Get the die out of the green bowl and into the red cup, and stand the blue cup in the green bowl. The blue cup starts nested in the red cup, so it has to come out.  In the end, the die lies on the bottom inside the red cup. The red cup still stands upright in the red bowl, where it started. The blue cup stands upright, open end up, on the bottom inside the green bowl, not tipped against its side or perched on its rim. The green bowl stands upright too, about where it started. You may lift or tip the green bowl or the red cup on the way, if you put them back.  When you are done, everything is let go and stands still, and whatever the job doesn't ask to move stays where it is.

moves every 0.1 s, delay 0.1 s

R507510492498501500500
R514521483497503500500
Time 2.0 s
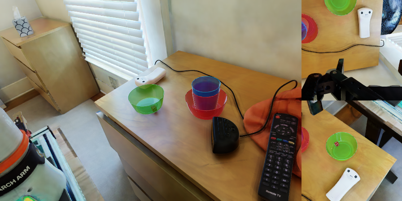C538 R494526399498598522439482577088e407439305

R515521483497503500500
R521527478495504499500
R524529475495504499500
R527532472494504499500
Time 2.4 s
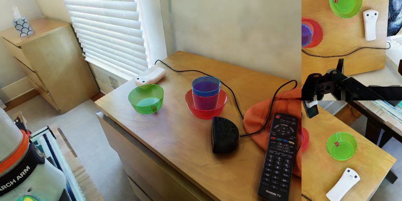C538 R497532395498598519442483580088e409439306

R522526477495503499500
R523526476495503498500
R524527475495503498500
R526531472494503498500
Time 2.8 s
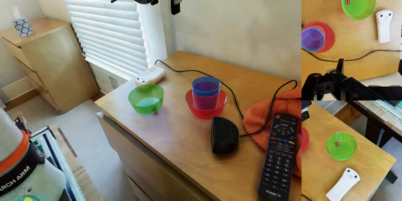C538 R503540388498599514446487583088e413439309

R522525477495503499500
R522527477495503499500
R523528476494503499500
R526532472494504498500
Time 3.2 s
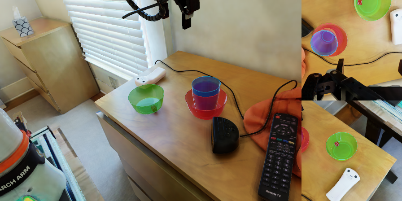C538 R508549382498600510449491585088e417439312

R522526477495503498500
R521529478495504499500
R520531478494504499500
R522536477494505499500
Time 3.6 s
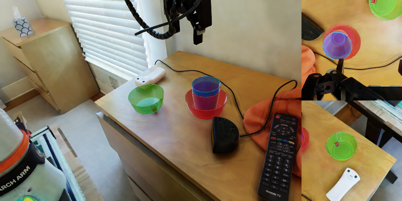C538 R514557375499600505451495587088e423439315

R519529481495504499500
R517532483496503499500
R516531485497502499500
R515530486
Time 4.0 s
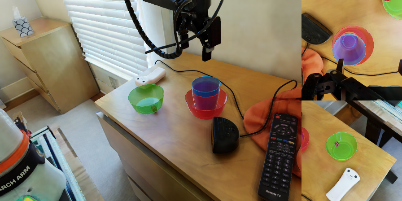C538 R518567370498600501454498589088e429441319

R514528486
R512523487
R510519489
R508515491
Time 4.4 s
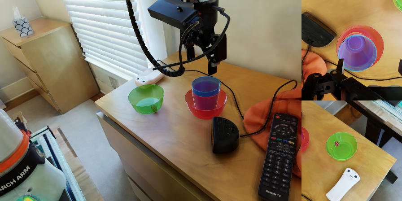C538 R520575368498600500456499590088e435442322

R507512492
R506511493
R506510493
R506510493
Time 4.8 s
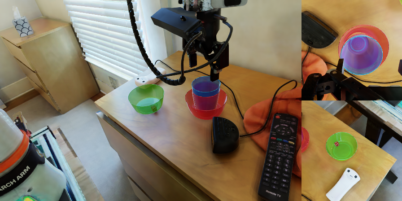C538 R522579367499600500456500590088e437443323

R506510493
R505507493
R504504494
R504502495
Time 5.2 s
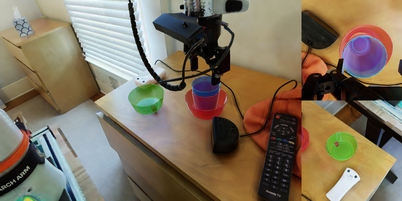C538 R522582366499600499456500590088e439444324

R504500495
R504500496
R503500496
R501500497
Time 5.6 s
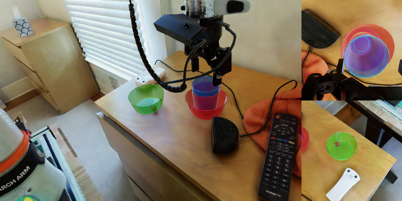C538 R523582366499600500455500589088e439444324

hold
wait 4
R500506499
R500512498
R500517498
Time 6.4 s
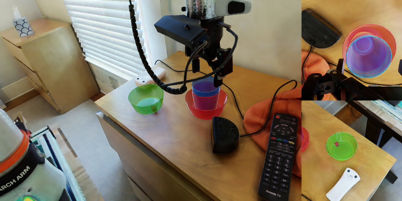C538 R523582365500600500455500589088e440444324

R500519498
R501516499
R501512500
R502507500
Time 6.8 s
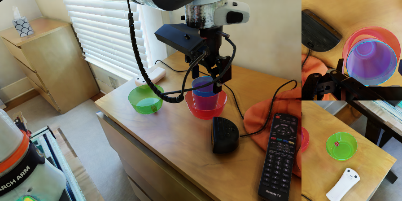C538 R523587364500600499455500589088e442445325

R502503501
R502501501
hold
R501501501501500500460
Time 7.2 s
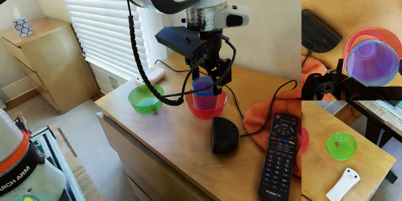C538 R523588364500600499454501589088e443446326

R501501501501500500460
R501501501501500500460
R500501501501501500460
R500501501501501500460
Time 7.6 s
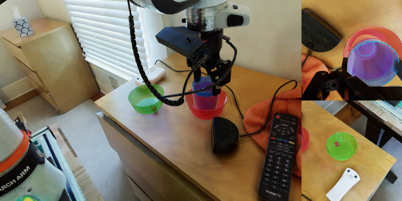C538 R523588364500600499454501589076e443446326

R500501502501501500460
hold
R499501502
R499501501
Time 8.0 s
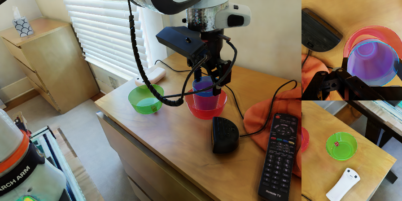C538 R523588364500600500455500589076e443446326

hold
R496493500
R493484498
R492468498
R491452497
R489435497
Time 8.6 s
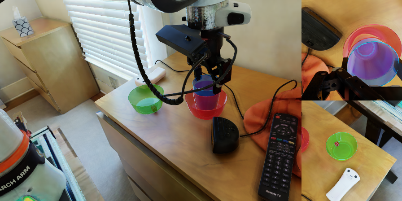C538 R524586365501600501455500589076e441445325

R487424498
R484438510498493501490
R481456522498487500490
R478479532497480500490
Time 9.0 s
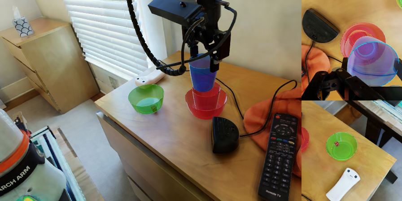C538 R521569367501600503452498588076e432441319

R478495537496477501490
R484501527496481501490
R487503527496480501490
R490505529496479500490
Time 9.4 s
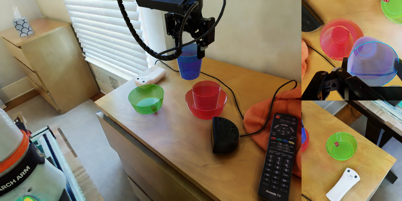C538 R514568379500600503436498576076e429441320

R495503525497482500490
R495510528497481499490
R496516529497479499490
R498515523498483499490
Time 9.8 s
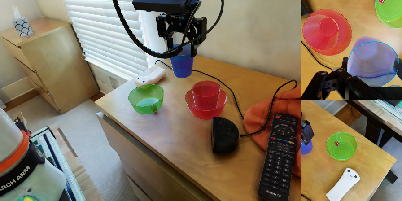C538 R510571387499600502422498563076e431442323

R500524518498481499490
R503529512498480498490
R505527508498482498490
R506526505498485498490
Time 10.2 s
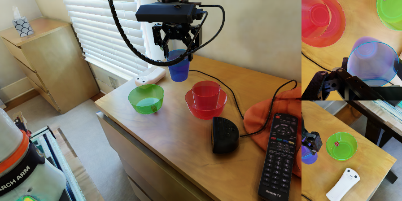C538 R508579392499600502412498547076e435444328

R506522502498488499490
R506518501498489498490
R506515501498491498490
R506508501498494498490
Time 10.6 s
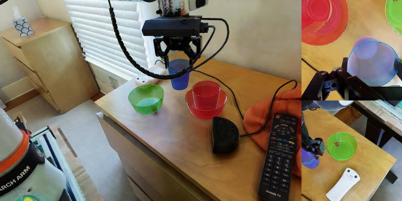C538 R508587393499600502407498536076e440446332

R506506501498496498490
R506504501498497498490
R506504501498498498490
R506505501498498499490
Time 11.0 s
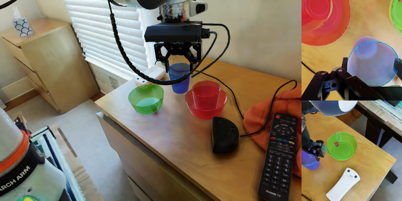C538 R508590393499600502406498534076e442448334

R506506501
R506505501
R507503501
R507500501
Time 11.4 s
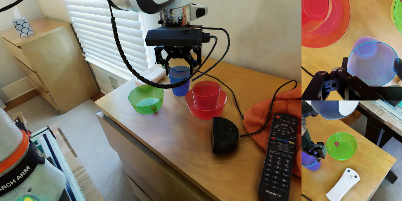C538 R507593393498600501406498533076e443449335

R507497501
R506498501
R506498501
R505498500
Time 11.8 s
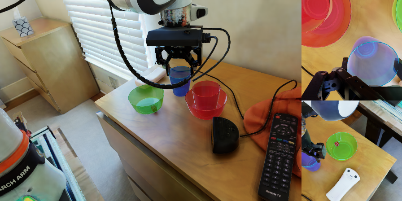C538 R508593393499600501405498532076e444449335

R504498500
R502498499
R501498498
R499499497
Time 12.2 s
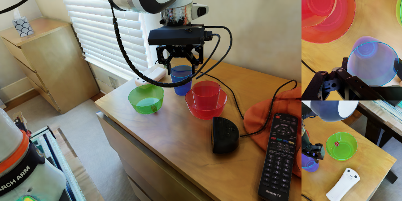C538 R509593394500600501405500531076e444449335

R499499497
R498499498
R498499499
R498499499
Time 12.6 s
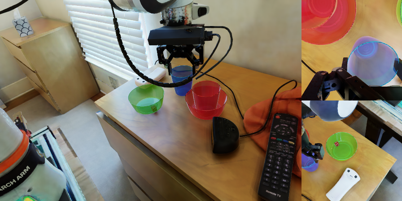C538 R509593393500600500405500532076e444449335

hold
hold
hold
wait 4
R500499500500500499514
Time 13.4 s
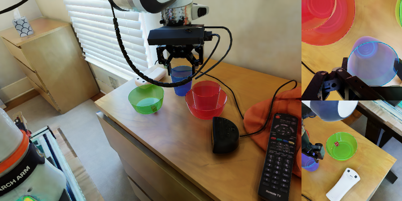C538 R509593393499600500405500532076e444449335

R500499500500500499512
R500499500500500500512
R499499500500500500507
hold
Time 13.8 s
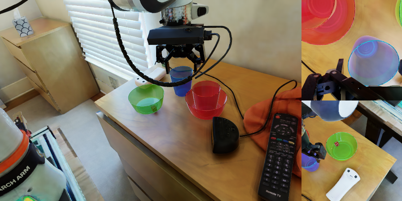C538 R509593393500600500405500532088e444449335

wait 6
R499487499500498500500
R499473499499495500500
R492464496497487499494
R484460493495480499494
